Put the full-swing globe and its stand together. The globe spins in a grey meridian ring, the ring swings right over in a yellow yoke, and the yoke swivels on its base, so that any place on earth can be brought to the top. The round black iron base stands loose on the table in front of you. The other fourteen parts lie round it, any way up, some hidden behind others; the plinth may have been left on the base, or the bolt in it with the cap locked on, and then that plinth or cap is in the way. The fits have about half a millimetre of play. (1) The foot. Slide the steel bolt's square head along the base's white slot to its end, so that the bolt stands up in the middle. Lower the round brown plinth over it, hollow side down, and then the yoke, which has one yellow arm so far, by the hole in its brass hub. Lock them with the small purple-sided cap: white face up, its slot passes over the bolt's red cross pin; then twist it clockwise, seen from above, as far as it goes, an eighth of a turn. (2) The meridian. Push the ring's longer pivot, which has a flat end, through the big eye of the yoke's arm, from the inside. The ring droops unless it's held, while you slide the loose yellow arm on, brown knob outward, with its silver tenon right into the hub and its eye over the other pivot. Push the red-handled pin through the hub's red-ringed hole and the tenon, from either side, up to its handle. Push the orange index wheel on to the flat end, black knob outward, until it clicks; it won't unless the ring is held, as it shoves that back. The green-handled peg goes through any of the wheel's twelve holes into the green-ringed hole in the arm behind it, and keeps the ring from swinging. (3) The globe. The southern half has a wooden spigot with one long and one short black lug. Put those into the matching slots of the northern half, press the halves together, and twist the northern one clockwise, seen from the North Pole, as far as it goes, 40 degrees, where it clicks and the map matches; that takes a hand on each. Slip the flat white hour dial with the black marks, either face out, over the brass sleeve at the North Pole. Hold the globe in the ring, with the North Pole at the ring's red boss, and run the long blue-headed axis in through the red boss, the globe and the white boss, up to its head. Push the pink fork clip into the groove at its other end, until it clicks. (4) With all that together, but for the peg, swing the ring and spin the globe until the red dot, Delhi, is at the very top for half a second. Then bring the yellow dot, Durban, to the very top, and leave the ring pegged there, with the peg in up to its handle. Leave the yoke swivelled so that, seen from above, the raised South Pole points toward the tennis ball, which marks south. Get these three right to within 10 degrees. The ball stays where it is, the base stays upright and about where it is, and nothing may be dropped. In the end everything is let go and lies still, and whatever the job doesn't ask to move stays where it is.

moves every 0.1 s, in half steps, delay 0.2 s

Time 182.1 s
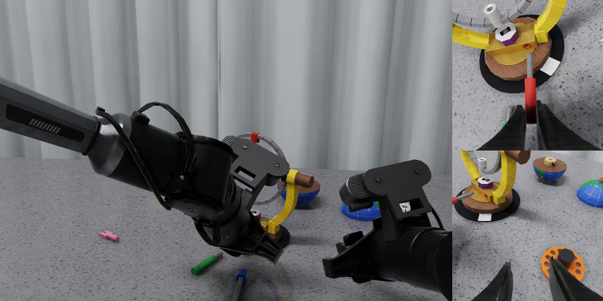C519 R539585402474541587594492532028 L503590415519567571581531449008

L485520526509496521492
L488520528509498521492
L488522528509496521492
L483520527509496521492
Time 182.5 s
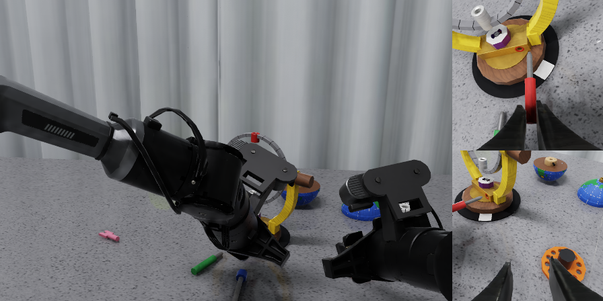C519 R539585402474541587594492532028 L505591416519568571580532449008

L481518523509496519492
L476514519509496519492
L476512519509496519492
L476512519509496519492
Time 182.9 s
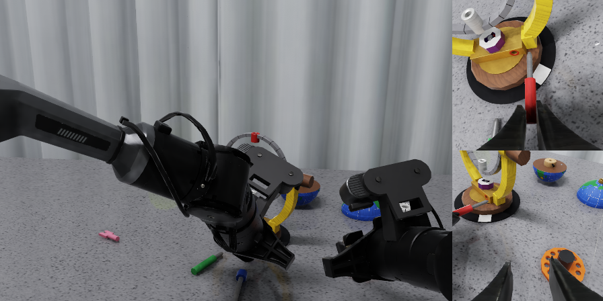C519 R539585402474541587594492532028 L506593417518568571580532449008

L474512520509496519492
L474508516508496517492
L480502513508496511492
L487502506505496507492
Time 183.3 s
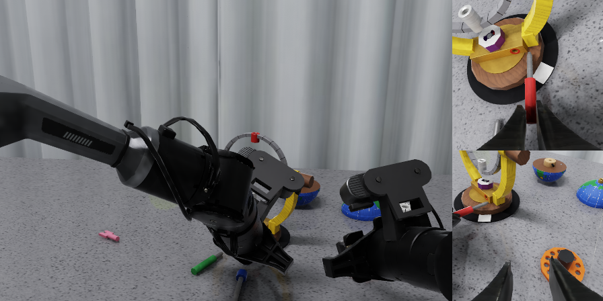C519 R539585402474541588594492532028 L505594418516568572578536449008

L492504503
L494504501
hold
hold
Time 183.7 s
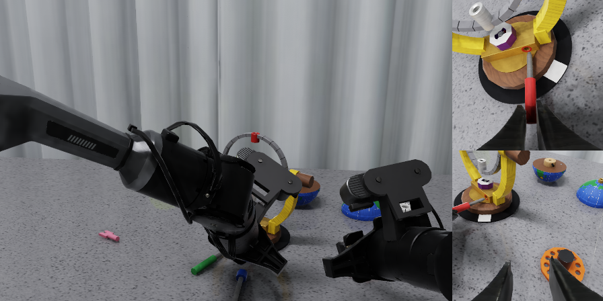C519 R539585402474541588594492532028 L503594419512566574577541451008

hold
L498500502
L497500505498500502492
L499500504
hold
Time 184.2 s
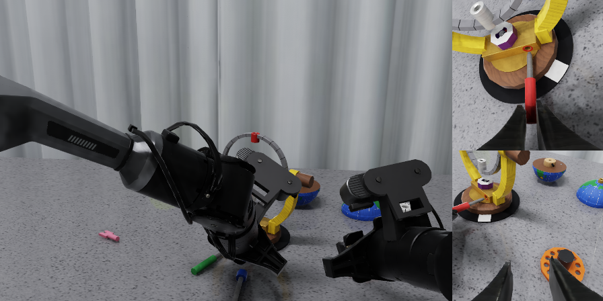C519 R539585402474541588594492532028 L503594419511566574577541452008

hold
hold
hold
L502500502
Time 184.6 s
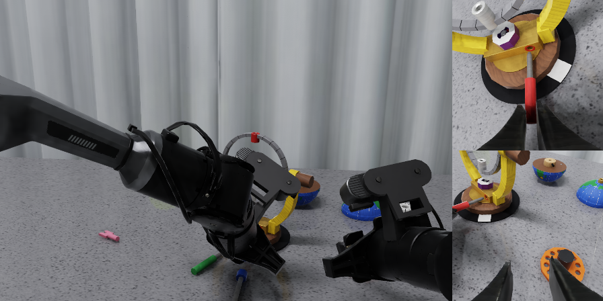C519 R539585402474541588594492532028 L503594420511566574577542451008

L503498506
L503498504
hold
L502500502
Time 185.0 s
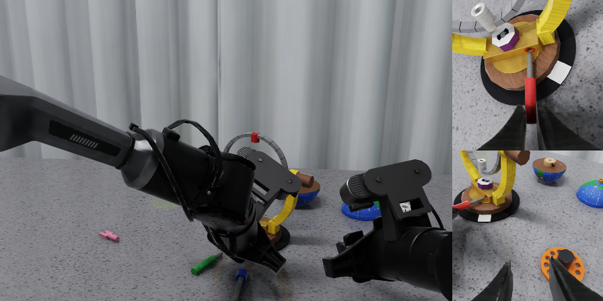C519 R539585402474541588594492532028 L503594420511567574577541451008

L505500505
L505500507
L505498507
L505498505
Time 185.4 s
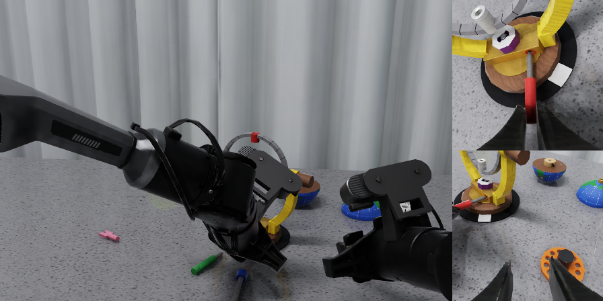C519 R539585402474541588594492532028 L503594421511567574577542451008

L505498507
L505500505
L503500504
hold
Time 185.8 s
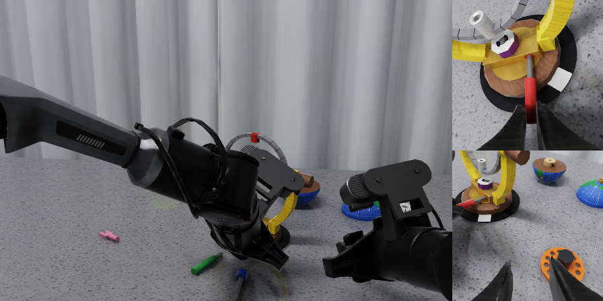C519 R539585402474541588594492532028 L504594422511567574577542451008

hold
L505498505
L505498509
L508498511
L508498511
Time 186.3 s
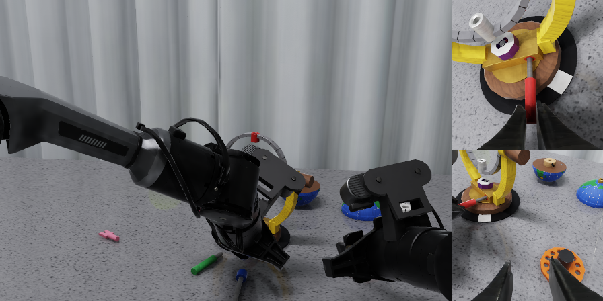C519 R539585402474541588594492532028 L504594422511567574577542451008

L505498507
L503498506
hold
hold
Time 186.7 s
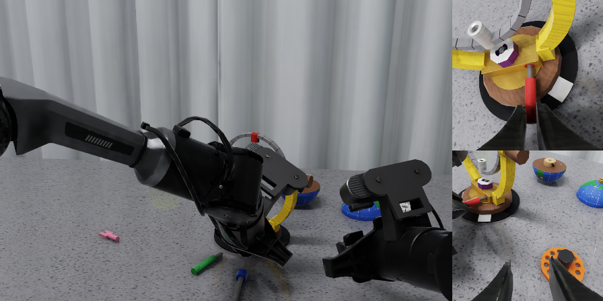C519 R539585402474541588594492532028 L505594424510567574577542451008

hold
L505498505
L505498507
L508498511
L508498511
L508498513
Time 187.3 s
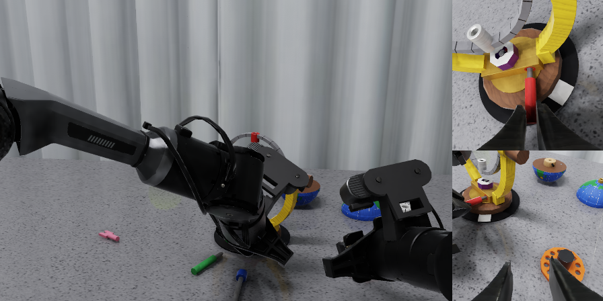C519 R539585402474541588594492532028 L506594424510567574577542451008

L508498511
L505498507
L503498506
L503498504
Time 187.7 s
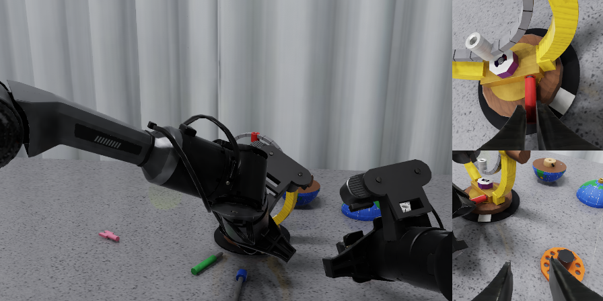C519 R539585402474541588594492532028 L507594426510567574577542451008

L503498504
L503498504
L503498504
hold
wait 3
